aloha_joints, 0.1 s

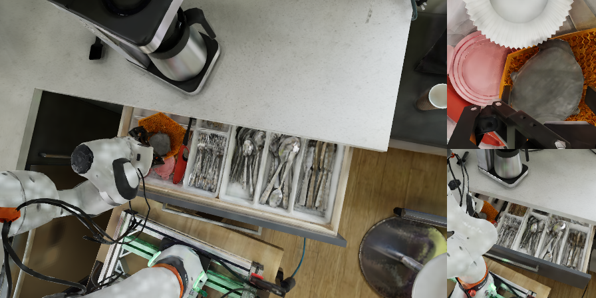R joints -111 -28 155 -156 6 188 82, 330 229 -125, 21 -8 -97, 64 76 8, 87. Camera 384 -153 753, 1 18 -98, 33 -93 -16
[-1.930, -0.493, 2.712, -2.723, 0.102, 3.280, 1.432, 1.00]

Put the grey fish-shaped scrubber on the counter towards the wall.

[-1.896, -0.499, 2.679, -2.682, 0.081, 3.173, 1.470, 1.00]
